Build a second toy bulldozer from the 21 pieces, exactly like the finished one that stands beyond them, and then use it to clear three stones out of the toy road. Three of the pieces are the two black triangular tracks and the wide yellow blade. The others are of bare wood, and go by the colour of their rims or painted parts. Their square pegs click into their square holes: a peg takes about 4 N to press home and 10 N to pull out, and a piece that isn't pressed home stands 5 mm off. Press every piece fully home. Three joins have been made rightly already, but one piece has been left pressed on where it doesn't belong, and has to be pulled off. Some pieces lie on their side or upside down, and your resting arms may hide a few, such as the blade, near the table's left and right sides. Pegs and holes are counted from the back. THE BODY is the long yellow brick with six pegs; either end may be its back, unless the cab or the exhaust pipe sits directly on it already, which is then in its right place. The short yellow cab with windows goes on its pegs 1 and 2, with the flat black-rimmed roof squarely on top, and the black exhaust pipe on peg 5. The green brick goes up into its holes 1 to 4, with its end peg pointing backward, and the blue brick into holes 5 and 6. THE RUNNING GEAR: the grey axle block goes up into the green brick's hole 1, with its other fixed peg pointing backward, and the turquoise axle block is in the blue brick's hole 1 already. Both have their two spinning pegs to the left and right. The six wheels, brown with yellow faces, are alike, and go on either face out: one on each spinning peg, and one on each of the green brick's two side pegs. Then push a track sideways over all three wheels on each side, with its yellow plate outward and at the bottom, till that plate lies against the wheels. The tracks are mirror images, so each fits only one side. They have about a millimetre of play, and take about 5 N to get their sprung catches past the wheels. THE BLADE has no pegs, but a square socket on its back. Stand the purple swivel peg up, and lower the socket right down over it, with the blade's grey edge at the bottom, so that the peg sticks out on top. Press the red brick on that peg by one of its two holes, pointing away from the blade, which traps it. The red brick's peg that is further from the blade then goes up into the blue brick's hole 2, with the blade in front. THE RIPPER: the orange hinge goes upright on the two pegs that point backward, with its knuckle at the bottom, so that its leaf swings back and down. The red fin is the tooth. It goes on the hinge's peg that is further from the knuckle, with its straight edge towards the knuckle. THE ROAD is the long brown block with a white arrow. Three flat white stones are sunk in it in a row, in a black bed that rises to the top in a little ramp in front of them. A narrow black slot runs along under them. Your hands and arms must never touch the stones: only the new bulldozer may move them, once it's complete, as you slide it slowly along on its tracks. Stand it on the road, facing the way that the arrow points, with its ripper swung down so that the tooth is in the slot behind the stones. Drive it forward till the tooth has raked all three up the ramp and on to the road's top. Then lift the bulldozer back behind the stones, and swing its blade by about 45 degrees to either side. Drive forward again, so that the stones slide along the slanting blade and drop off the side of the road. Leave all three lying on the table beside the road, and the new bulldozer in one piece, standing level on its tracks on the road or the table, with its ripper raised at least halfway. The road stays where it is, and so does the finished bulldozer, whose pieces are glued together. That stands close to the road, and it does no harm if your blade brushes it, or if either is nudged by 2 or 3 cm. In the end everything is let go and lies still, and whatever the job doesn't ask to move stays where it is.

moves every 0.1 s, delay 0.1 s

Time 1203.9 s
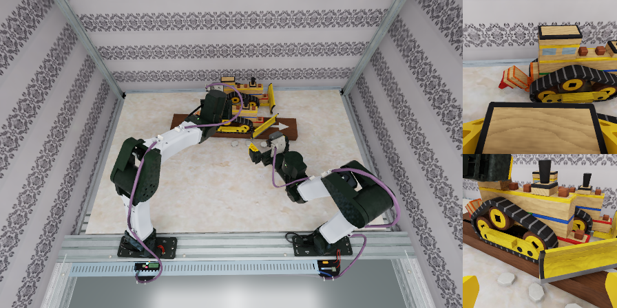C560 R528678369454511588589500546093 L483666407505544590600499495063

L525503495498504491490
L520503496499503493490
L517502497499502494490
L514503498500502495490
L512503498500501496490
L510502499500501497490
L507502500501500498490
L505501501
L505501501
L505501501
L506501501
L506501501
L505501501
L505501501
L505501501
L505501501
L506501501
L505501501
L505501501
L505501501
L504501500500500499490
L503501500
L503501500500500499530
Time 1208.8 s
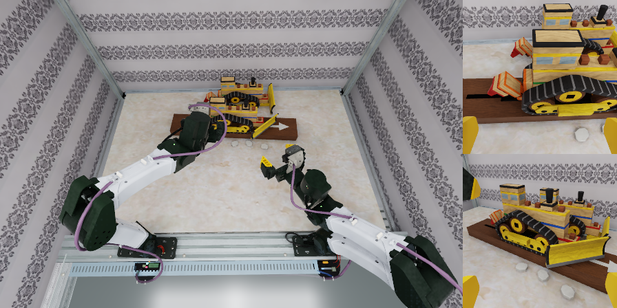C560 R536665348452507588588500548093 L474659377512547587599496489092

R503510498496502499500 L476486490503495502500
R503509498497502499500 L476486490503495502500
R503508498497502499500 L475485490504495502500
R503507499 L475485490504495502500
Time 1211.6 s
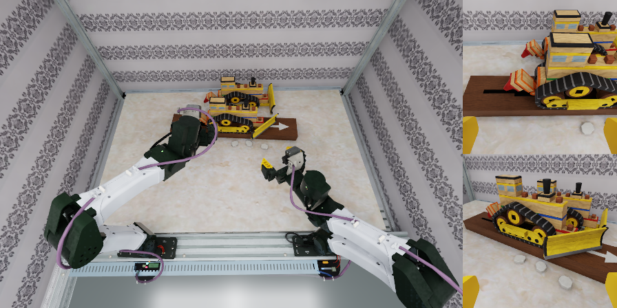C560 R537667347454511588589500546093 L468655372510546589600495492092

L492499500501497503500
L492499500501497502500
L492499500501497502500
L492499500501497502500
L492499500501497502500
L492498500501497502500
L492498500501497502500
L493498500501498502500
L494498500
L494498500
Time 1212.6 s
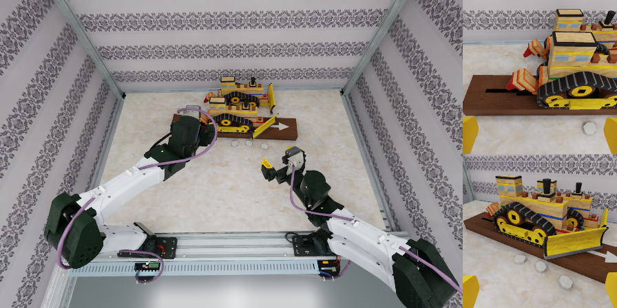C560 R537667347454511588589500546093 L467656372509546589600496492092

L494498500
L494497500
L495497500
L495497500
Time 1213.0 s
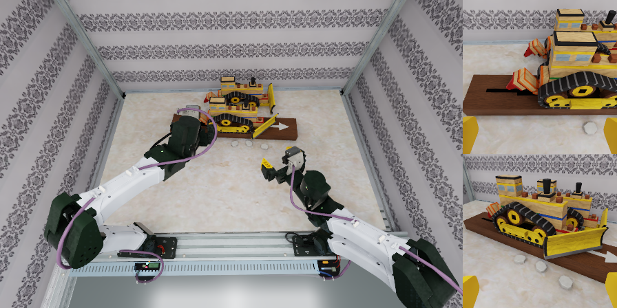C560 R537667347454511588589500546093 L467656372508546589600496493092

done
